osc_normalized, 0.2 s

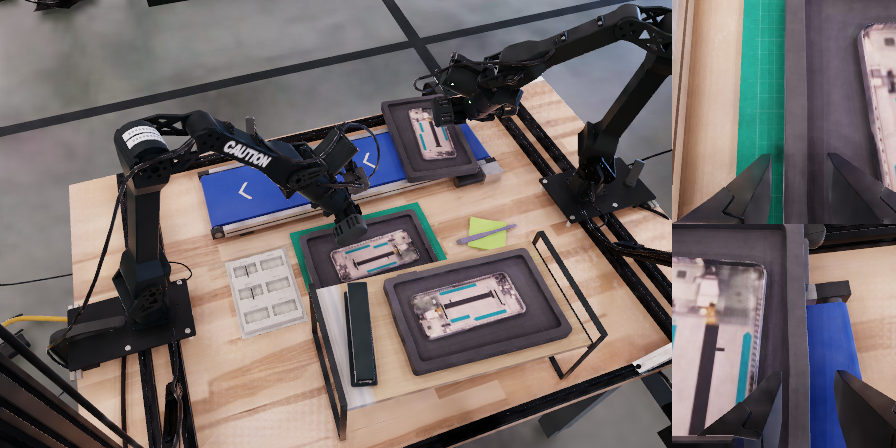R 235 -277 101, 57 -8 -82, -13 -99 1, 22. L 76 32 51, -2 -57 -82, -100 4 0, 23. Camera -526 279 894, 57 -19 -80, -32 -95 0

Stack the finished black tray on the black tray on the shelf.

[0.000, 0.000, 0.000, 0.000, 0.000, 0.000, 0.41, 0.002, 0.005, -0.060, 0.000, 0.000, 0.000, 0.41]
